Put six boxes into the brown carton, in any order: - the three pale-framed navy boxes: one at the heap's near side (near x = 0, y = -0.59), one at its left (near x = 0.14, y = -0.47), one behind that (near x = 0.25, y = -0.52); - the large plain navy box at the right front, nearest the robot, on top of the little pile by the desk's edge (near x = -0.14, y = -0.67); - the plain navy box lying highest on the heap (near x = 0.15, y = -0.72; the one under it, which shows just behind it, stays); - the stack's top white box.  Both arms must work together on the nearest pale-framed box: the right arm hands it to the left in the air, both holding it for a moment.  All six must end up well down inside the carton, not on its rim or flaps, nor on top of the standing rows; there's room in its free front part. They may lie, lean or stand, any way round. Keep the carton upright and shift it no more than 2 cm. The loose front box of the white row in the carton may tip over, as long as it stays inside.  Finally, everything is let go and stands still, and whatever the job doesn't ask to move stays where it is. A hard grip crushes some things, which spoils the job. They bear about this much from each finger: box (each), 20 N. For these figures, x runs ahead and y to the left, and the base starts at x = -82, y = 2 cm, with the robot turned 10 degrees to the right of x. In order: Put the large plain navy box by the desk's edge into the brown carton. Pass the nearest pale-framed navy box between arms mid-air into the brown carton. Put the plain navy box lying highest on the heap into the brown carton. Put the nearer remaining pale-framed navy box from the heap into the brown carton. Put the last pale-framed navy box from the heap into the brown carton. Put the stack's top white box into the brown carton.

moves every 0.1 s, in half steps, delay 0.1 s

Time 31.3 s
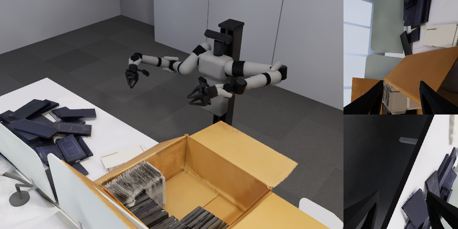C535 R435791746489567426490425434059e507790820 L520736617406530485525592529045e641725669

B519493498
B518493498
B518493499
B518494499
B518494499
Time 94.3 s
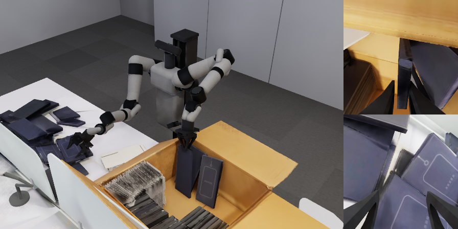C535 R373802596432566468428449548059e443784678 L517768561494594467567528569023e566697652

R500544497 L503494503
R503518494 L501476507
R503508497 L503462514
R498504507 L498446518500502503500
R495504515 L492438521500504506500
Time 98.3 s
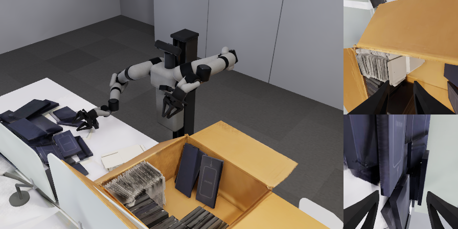C535 R363804656422530445475405484059e417787764 L493728570449581470563559551029e571698657

R507506499
R507504499
R507504499
R507504499
R504504499
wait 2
R486520494500506500500
R471536487500512500500
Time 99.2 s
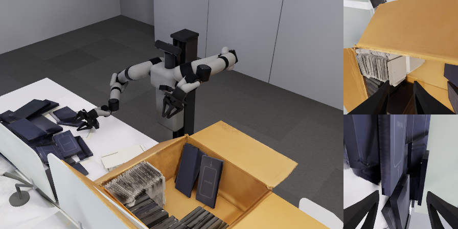C535 R363804656422530445475405483059e418787763 L493728570449581470563559551029e571698656

R462538481500514500500
R467518477499510501500
R468504478499506501500
R469500480
R474498481
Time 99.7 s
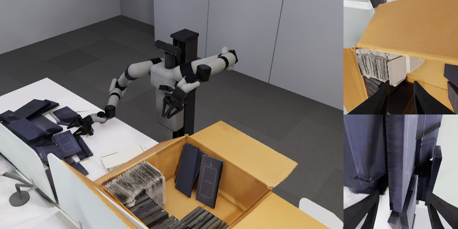C535 R355811653418530452474405485059e418792756 L493728570449581470563559550029e571698656

R478498483
R489498491494500503495
R496494496491500505495
R499494501494502506492e501502499
R503502500497502503492e499500499
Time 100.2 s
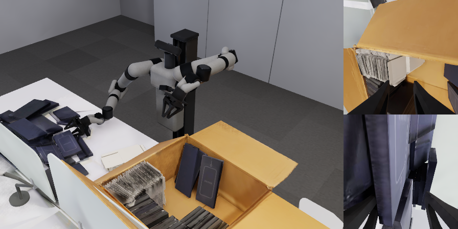C535 R353809650417526450477404487054e418793753 L493728570449581470563559551029e571698656

R499500501499502501492
R499502501500502500492
R497502503500502500492
R496502501500502500492
R497502500500502500492
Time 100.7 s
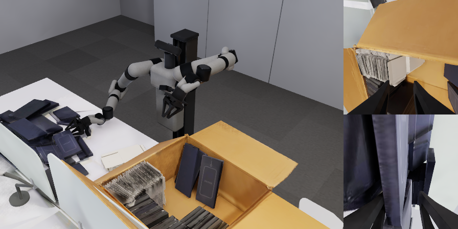C535 R353809650417525450478403489039e418793753 L493728570449581470563559551029e571698656

R497502500500500500492
R500502500500500500492
R500502500500500500492
R500502500500500500492
R500502500500500500492
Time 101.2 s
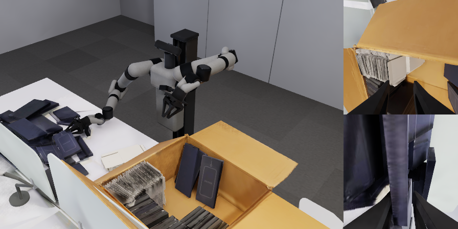C535 R353809650417525450477403489023e418793753 L493728570449581470563559551029e571698656

R500500500500500500492
R500498500500500500492
R504480502500500500493
R506464503500500500495
R511440506
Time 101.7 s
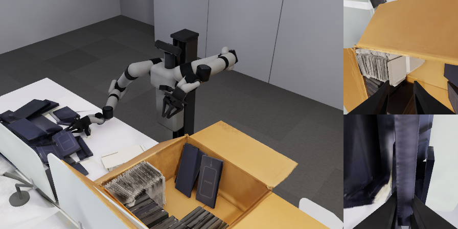C535 R353807651417525451477403489014e417792754 L493728570449581470563559551029e571698656

R515430510
R511454506501500501506
R504484502
R501506501
R500506503
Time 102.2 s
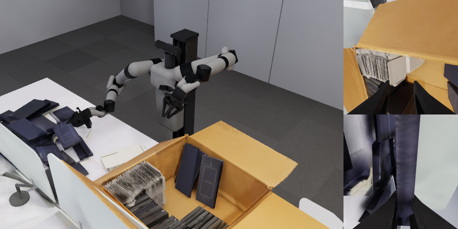C535 R355796651417524450478403490014e414787755 L493728570449581470563559551029e571698656

R500506503
R500506503
R499504501
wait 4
R507478485499492499500 L477502505498504507516
R515454469499486496500 L455502510498508516516
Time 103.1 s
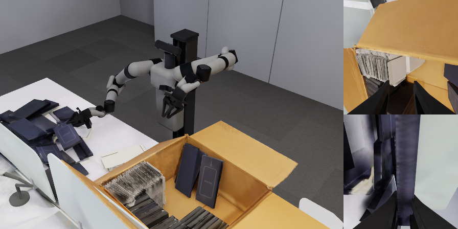C535 R355797652417525450477403489014e414786755 L493728570449580470563559550033e571698656

R524436455497480497500 L440502513497510520510
R524426450496478498500 L440502513498510518500
R522434451496476496500 L440502513498510518500
R521432452496474496500 L442506512500510520500
R525434451496474496500e479462495 L443508513500510520500
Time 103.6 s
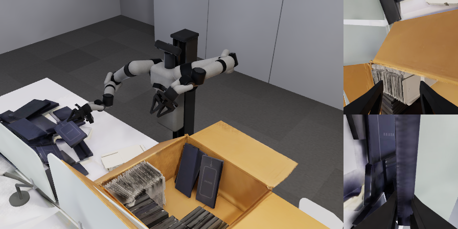C535 R360785642428530438474405485014e410780754 L480726573435571473558569543045e571700652

R525438451497474494500e478462491 L443510513498510518500
R526434450497474497500 L442512514498510518500
R525438451496474496500 L443514513498510518500
R524440450497474494500 L445514512498508518500
R524442447496474493500 L443514510498508518500
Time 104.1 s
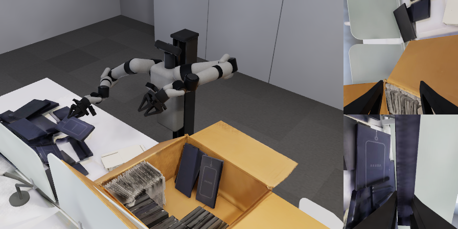C535 R366773630445533423473406479014e406773752 L466727577422559478549579537045e570704646

R527438444494474494500 L443514510498510518500
R528440445494474494500e485476467 L445516509500510517500
R529440444494474494500e485474464 L445514512498510518500
R529438444496474496500 L442514512498510518500
R537446440496472493500 L443516510498508518500
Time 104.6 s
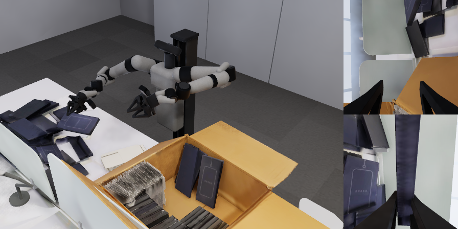C535 R371760618464534413472407475014e403768744 L452730580413546485540586532045e568711637

R537448440496472493500 L442516509498510518500
R537450440494474494500 L443518507498510518500
R538452439494476494500 L442518503500508517500
R544458436496478493500 L442520497500506514500
R544462439497480494500 L442516497500504511500
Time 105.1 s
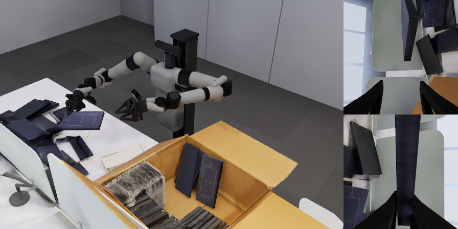C535 R377750604483535408472408471014e402766733 L438734582406534492531591527045e563723625

R535468458496486498500 L462512498501502507500
R520480481497492500500 L468510498
R511494495 L468512492
R509498497 L463512496
R510496496 L473510498
